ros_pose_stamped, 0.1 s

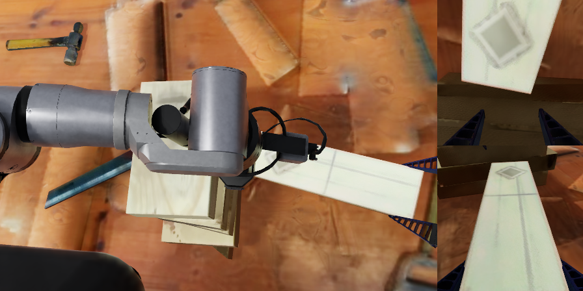R 295 -340 98, 24 91 -34, 97 -26 -1, 89. L 339 -73 139, 11 1 -99, -99 4 -11, 56. Camera 145 -209 891, 27 23 -94, 7 -97 -22
right_pose: {position: {x: 0.2946, y: -0.3398, z: 0.0984}, orientation: {x: -0.651, y: -0.499, z: -0.452, w: 0.351}}
right_gripper: {position: 0.0892}
left_pose: {position: {x: 0.3388, y: -0.0734, z: 0.1386}, orientation: {x: -0.692, y: 0.720, z: -0.035, w: 0.044}}
left_gripper: {position: 0.0557}

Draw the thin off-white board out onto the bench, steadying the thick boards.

right_pose: {position: {x: 0.2946, y: -0.3397, z: 0.0985}, orientation: {x: -0.650, y: -0.499, z: -0.452, w: 0.351}}
right_gripper: {position: 0.0484}
left_pose: {position: {x: 0.3384, y: -0.0756, z: 0.1394}, orientation: {x: -0.691, y: 0.720, z: -0.038, w: 0.042}}
left_gripper: {position: 0.0551}
